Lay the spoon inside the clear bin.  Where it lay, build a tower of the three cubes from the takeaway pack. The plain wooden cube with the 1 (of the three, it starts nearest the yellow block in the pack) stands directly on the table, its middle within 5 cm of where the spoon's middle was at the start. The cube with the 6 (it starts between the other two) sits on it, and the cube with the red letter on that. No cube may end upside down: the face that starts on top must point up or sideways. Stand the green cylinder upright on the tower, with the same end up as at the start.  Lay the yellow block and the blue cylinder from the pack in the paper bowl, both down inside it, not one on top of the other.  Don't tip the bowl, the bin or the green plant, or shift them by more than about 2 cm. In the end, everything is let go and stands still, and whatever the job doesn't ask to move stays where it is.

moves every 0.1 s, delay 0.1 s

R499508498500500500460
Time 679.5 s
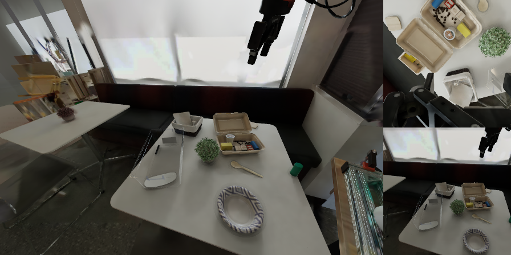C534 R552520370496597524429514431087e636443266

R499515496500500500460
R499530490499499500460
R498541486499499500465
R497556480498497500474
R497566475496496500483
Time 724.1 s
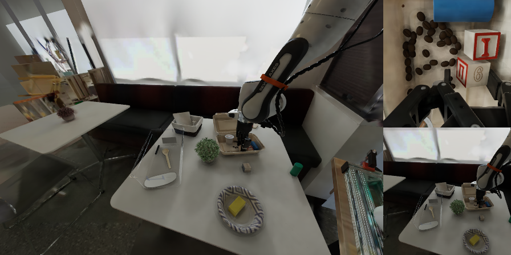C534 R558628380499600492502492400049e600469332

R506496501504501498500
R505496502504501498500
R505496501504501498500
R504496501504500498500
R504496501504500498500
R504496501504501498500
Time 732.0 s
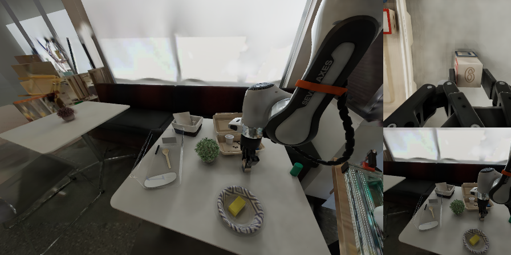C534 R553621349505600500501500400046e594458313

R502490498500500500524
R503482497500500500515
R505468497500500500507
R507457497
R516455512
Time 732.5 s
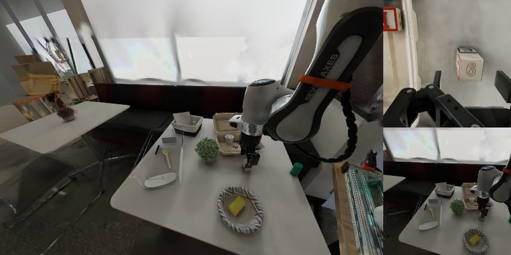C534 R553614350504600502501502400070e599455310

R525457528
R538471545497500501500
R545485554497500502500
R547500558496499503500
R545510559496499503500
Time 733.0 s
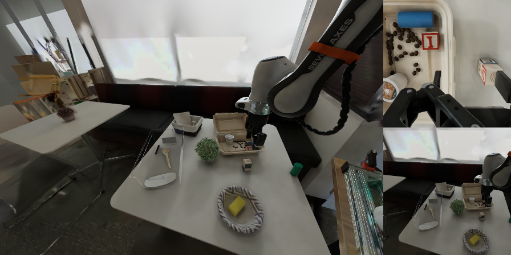C534 R566604367503600503499503400070e607451308

R537523554496498503500
R529534548496498503500
R514544533496498503500
R503549522497498503500
R495545512498498503500
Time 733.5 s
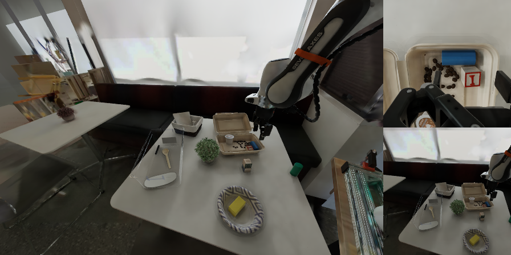C534 R579611383502600501499501400070e610456319

R493539506498498502500
R495529503
R497522502
R497514502
R497510502
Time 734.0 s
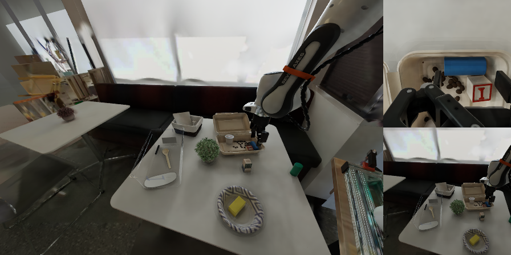C534 R578621383501600499499499400070e608462327

R497507503
R497506503
R498506503
R498507503
R498507503
R498507503
R498507503
R498507502
R498506502
R498505501
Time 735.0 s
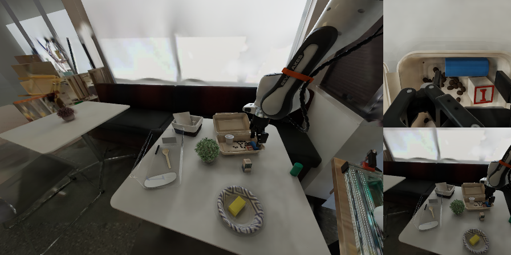C534 R578622384501600499501499400070e607463328

R498503501
R498502501
R498501501
R498501500
R499501500
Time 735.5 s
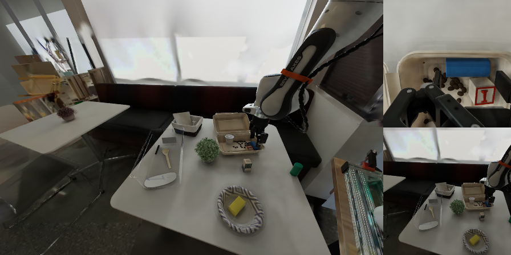C534 R578622384501600499501499400070e607463328

hold
hold
hold
R499501500
hold
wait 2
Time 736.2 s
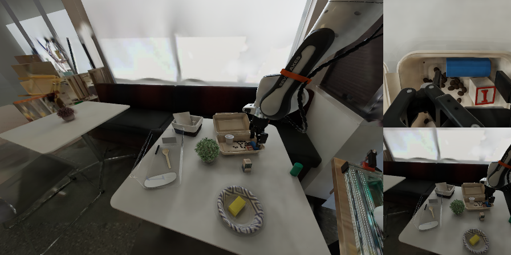C534 R578622384500600499501499400070e607463329

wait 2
R499503500
R499506501
R499507501
R500508501
R500508501
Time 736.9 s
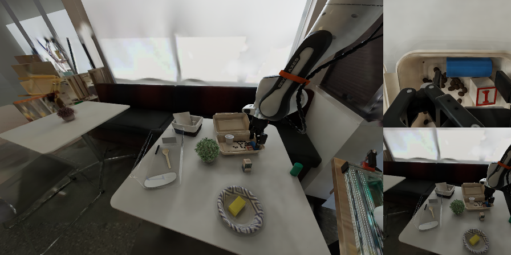C534 R577624384500600499501499400070e606464330

R500508501
R500508501
R500508501
R500508500
R501507500
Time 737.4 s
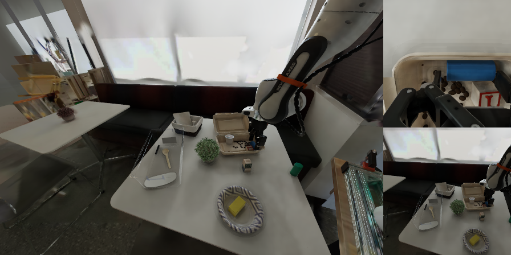C534 R577627384500600499501499400070e606466331

R501506499
R501503500
hold
hold
hold
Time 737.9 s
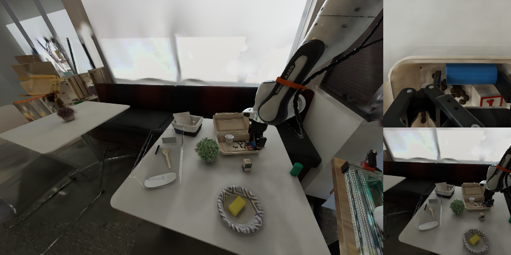C534 R577628384500600499501499400070e605467332

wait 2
R500500500500501500460
R500500500500501500460
R500500500500501500460
R500500499500501500460
R500500499500501500460
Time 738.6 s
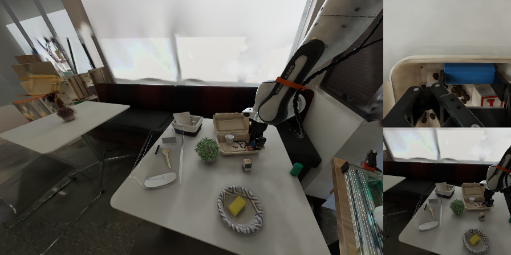C534 R577628384500600499501499400060e605467332

R500500499500501500460
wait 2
R501491497
R501483495
R500466493
R500451490
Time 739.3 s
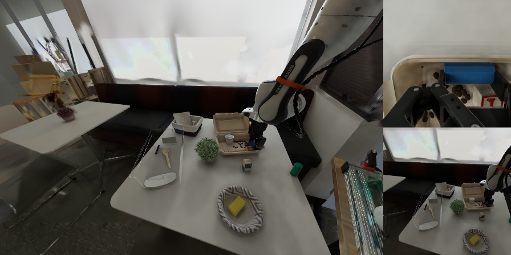C534 R577627385500600500501500400060e606465330

R492445474499503500490
R485445459498505499490
R477455438498512499490
R472465423498518499490
R469476412497524499490
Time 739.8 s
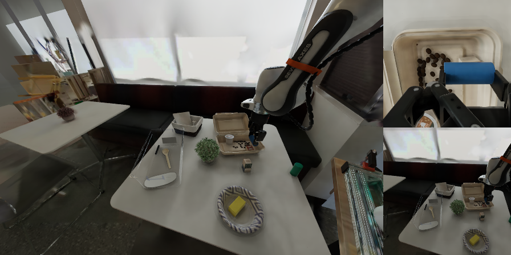C534 R569612375499600501492501400060e606456318

R469482410498527499490
R470487412499528500490
R470490415500529500490
R471493418500530500490
R470495419500530500490
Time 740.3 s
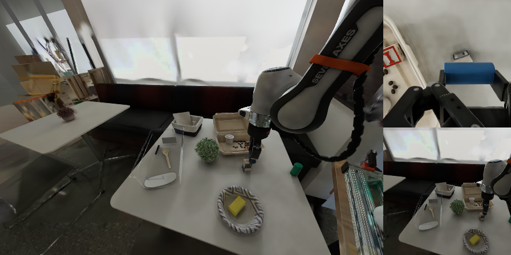C534 R555610343500600499459499409060e601451303

R470499421501530501490
R470501422501530501490
R472507426501527500490
R474512431500525500490
R479521445500518500490
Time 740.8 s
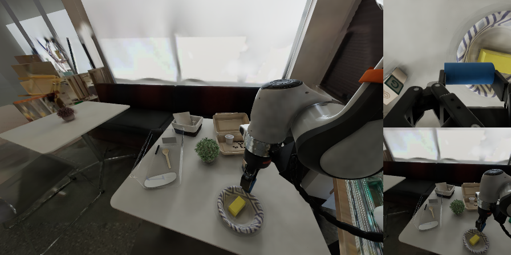C534 R540612313499600500430499429060e593451293

R483530456500513499490
R489535475500508499490
R491537489500505499490
R495531499500503499490
R497525503
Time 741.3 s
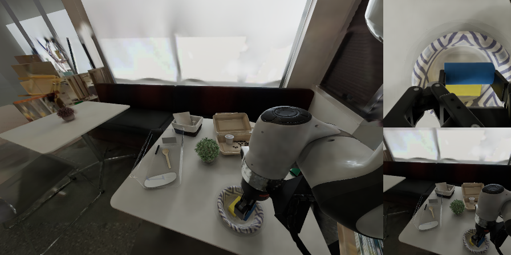C534 R536622301499600500422499437060e583456290

R500518502
R502514500
R502509499
R501505498
R500502499
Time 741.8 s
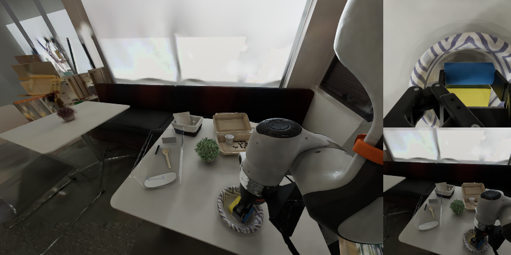C534 R536627301499600500422499438060e577460292

hold
hold
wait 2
R501501499500500499514
R501501499500500499509
R501500499500500499509
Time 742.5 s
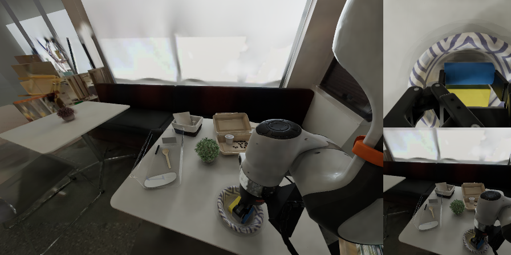C534 R536627301499600500422499438066e577461292

hold
R503491499
R505482499
R508467504
R512453509
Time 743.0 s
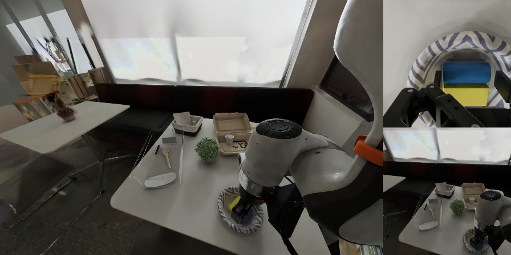C534 R535625302498600500421499438069e580459292

R522449531500505498500
R530449551499510498500
R539458568499515498500
R545468576499518499500
R547477576498520499500
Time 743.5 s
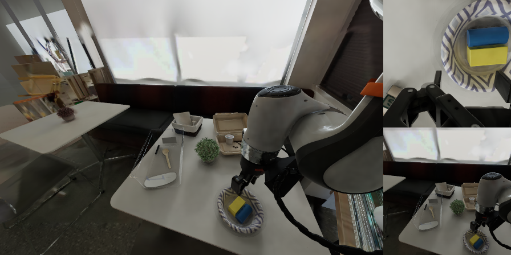C534 R542611322499600502413500452069e593451294

R547483574498521499500
R544488573497521499500
R540490574497521499500
R537494575497521499500
R536498576497521499500
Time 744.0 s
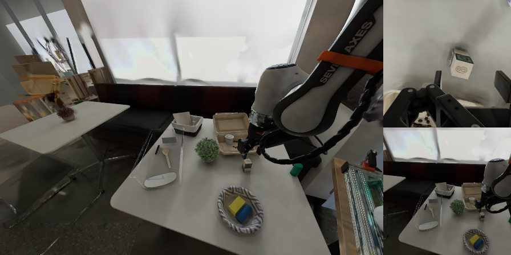C534 R558606352499600503402500480069e601450301

R533507570497517499500
R529515565496513499500
R519526547496508499500
R510535533496504499500
R503536515496500500500
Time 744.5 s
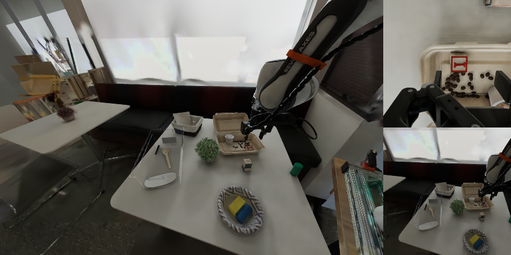C534 R570610376501600503400501499069e600454311

R499533504496499501500
R497522499497498502500
R496512499
R496504500
R496500500
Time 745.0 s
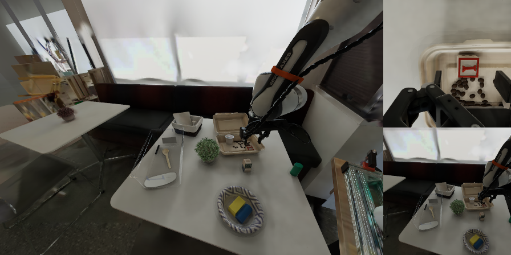C534 R570618377502600500400502499069e596460318

R497500499
R497500499
R497500498
R497500498
R498500498
R498500498
R498500498
R498500498
R498500498
R498500499
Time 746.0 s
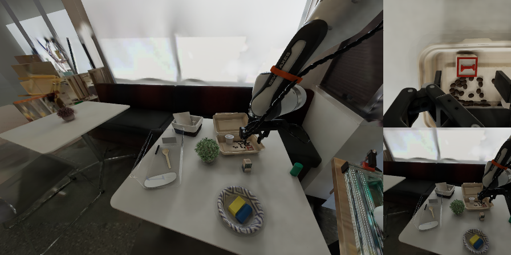C534 R570618377501600500400501499069e596460318

hold
hold
hold
hold
hold
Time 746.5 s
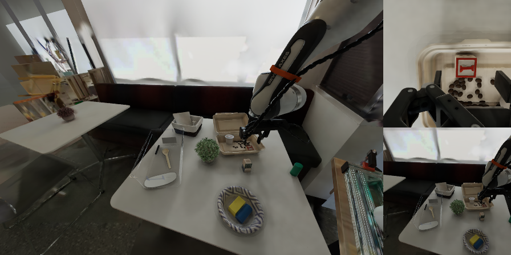C534 R569618377500600499400500498069e597460319

R499506501500500500477
R498512502500500500477
R498520503500500500479
R499526503500500499489
R501525501
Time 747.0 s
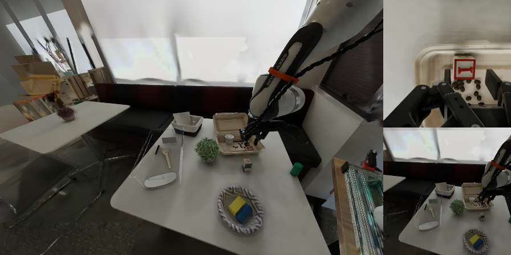C534 R569621377500600499400499498045e596462320

R502522499
R501515499
R500508500
R500504501
R499501502
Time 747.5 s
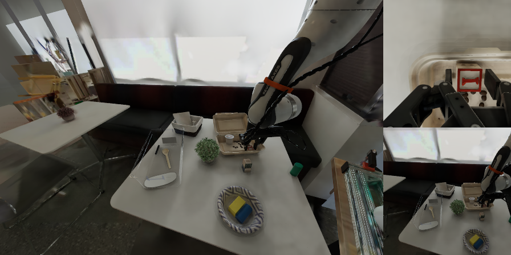C534 R569626376500600499400500498046e594465323

R500501501
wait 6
R500501500501500500460
R500501500501500500460
R500500500500500500460
R500500499500500500466
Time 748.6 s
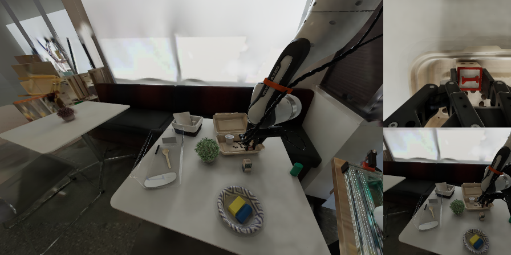C534 R569627377500600500400500498029e594465324

R500500499500500500471
R500500499500500500472
R501491497500500500472
R502481496
R502463495
R503445493
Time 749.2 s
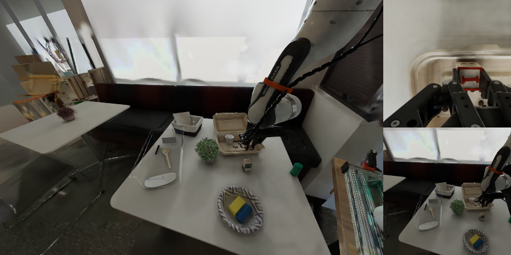C534 R569625378499600501400499498028e595463321

R497433477496500499490
R490428461493500499490
R480439440491501498490
R474452426490501498490
R475475423490502497490
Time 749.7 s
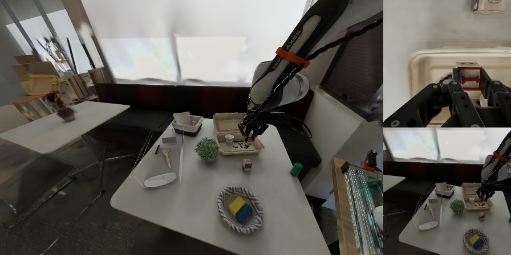C534 R561605368498600494400497497028e600453309

R478492427491502497490
R487510448493502497490
R493522467495503497490
R500522484497503498490
R502522493498503498490
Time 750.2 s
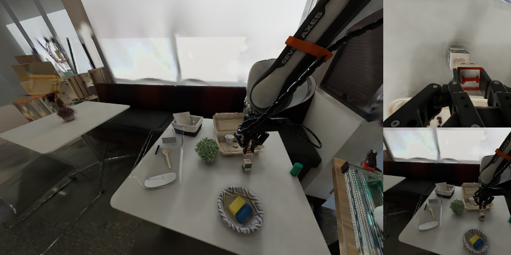C534 R554607350499599486400499497028e600451303

R503517496499503499490
R502513497
R501508499
R500504499
hold
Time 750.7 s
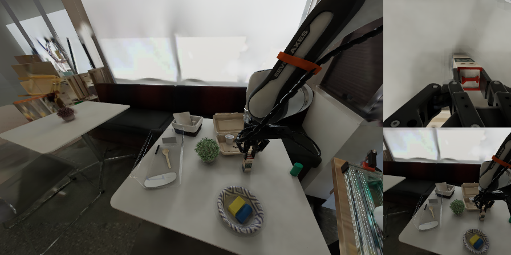C534 R555613348500599486400500499028e597453306

hold
hold
hold
R500499501500500500528
R500499501500500500528
R500499500500500499528
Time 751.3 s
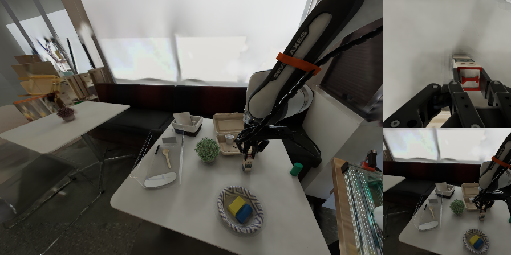C534 R555613348500599486400499499035e596453306

R500499500500500499521
R502491499500500499512
R503482499
R507468500
R512454501499499499500
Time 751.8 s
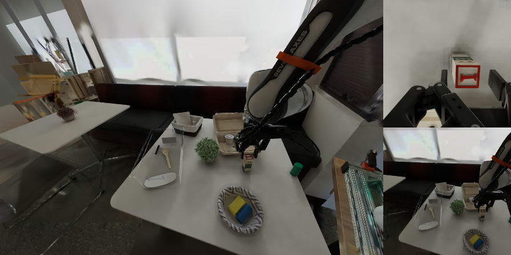C534 R554611349499599486400498499056e599452304

R534453499498496498500
R555456496496494497500
R577471490495490497500
R591483486494488497500
R595495481493486497500
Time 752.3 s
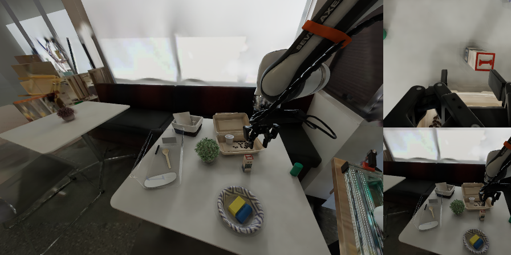C534 R570600351500599483400499492056e609447299

R594502478492486497500
R583509477493487498500
R574515477494488498500
R554521480496491498500
R537527484498493498500
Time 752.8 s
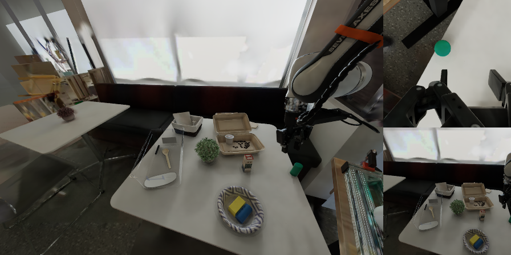C534 R600604346504597475402499479056e617445299

R522527487499495498500
R514527487499497498500
R508519491
R504511494
R501505496
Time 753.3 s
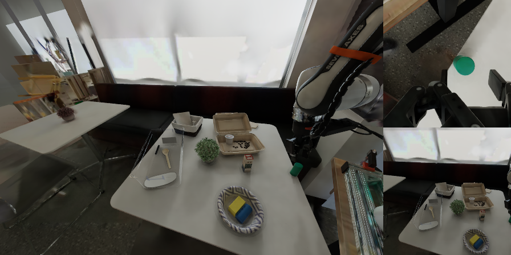C534 R605612342507596474403500475056e614447304

R500501497
R499500498
R500500498
R500500498
R500500498
R500500498
R500500498
R500500498
R500500498
R500500498
R500500498
R499499498
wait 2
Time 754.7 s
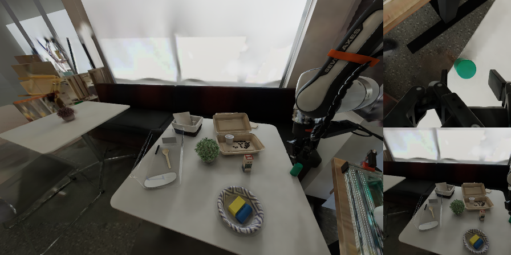C534 R605613342507596474403500474056e613448305

hold
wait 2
R500505501
R499512501
R500520499
R501527496
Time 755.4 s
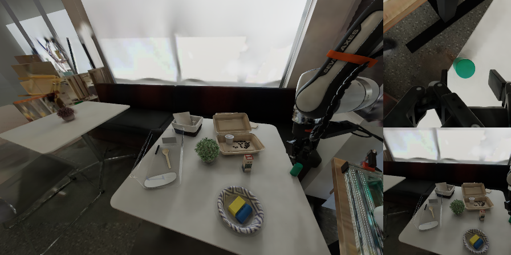C534 R605614342506597475403499476056e612449306

R503526493
R504524492
R503516495
R502510498
R501506501
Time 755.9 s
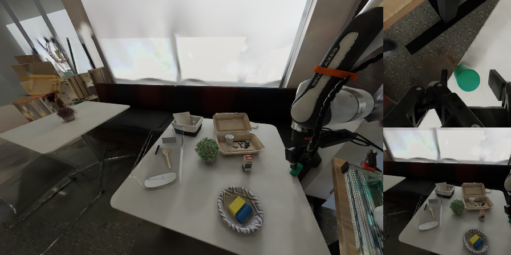C534 R606620339507597475403501475056e608452311

R500504502
R499503502
R499503502
R499503502
R499503502
R499503502
R499503502
R499503502
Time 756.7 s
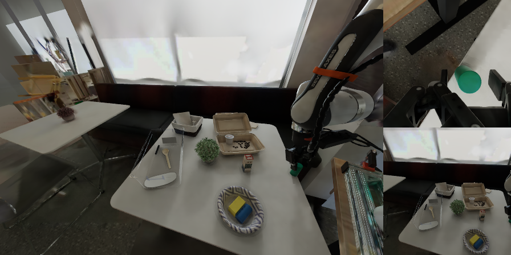C534 R606621339507597475403500475056e608452312

R500503502
R500502501
hold
hold
hold
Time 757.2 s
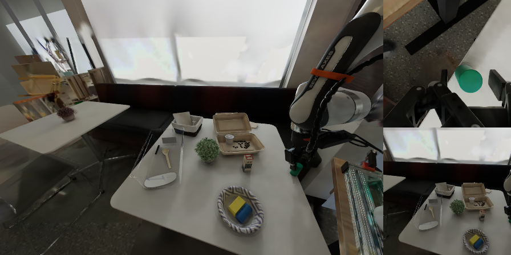C534 R606621339507596474403500475056e607453313

R500499500500500500460
R500499500500500500460
R500499500500500500460
R500499500500500500460
R500499500500500500465
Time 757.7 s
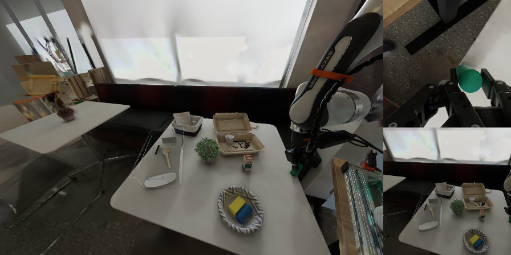C534 R606621339507596474403500475029e607453313

R500499500500500500472
R500499500500500500472
R500490498500500500472
R501480496
R494464497
R486449496
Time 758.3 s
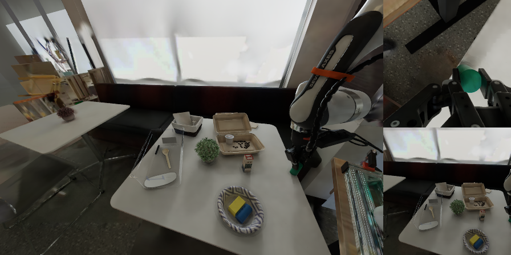C534 R606619341507597475403500474029e609451310

R464440498
R445436500
R431440502
R424446505
R423455507499501496490
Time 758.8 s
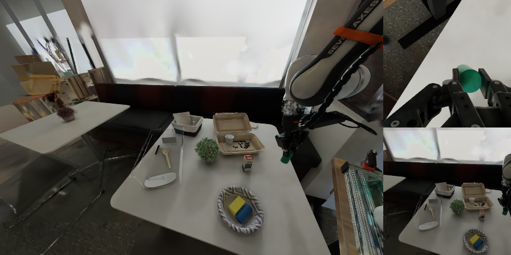C534 R585600344504597476404498473029e615445296

R424463508498501496490
R430476508498501496490
R435488508497502496490
R453508506497503495490
R468523506497503495490
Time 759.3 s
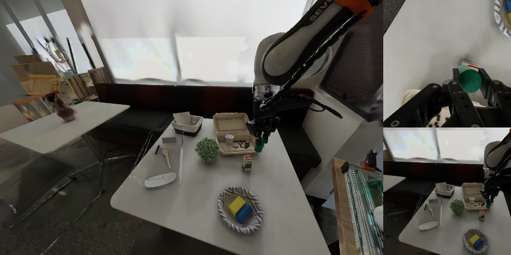C534 R558589347505597477404498472029e611445294

R484527503497503495490
R493526502497503496490
R498520501499503497490
R500515499
R500508498
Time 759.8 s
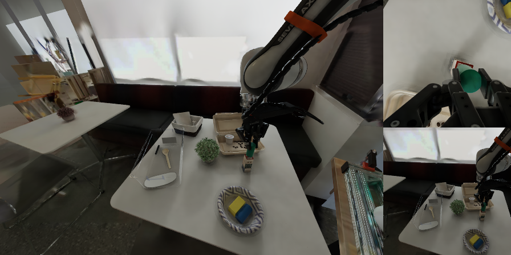C534 R555598348508596474404500473029e603449300

R499504498
R498502498
R498501498
R498501498
R499501498
R499501499
R499501499
R499501499
R499501499
R499501499
R499501499
R499501498
hold
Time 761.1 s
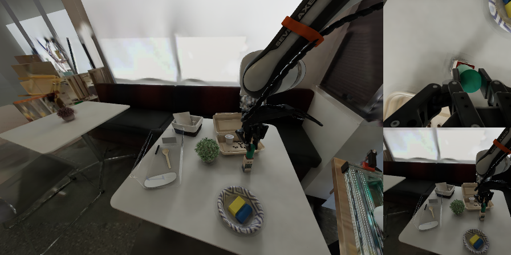C534 R555599348508596474403501474029e602449301

hold
hold
hold
hold
R501500500500500500540
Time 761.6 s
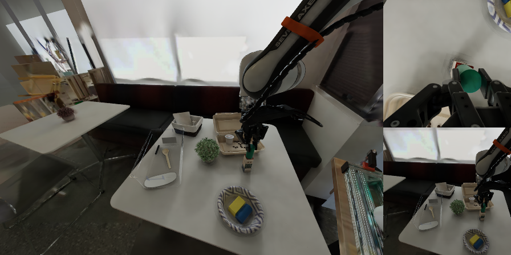C534 R555599347508596474403501474029e602449301

R501500500500500500540
R501500500500500500540
R501500500500500500540
R501491501500500500540
R502483502500500500534
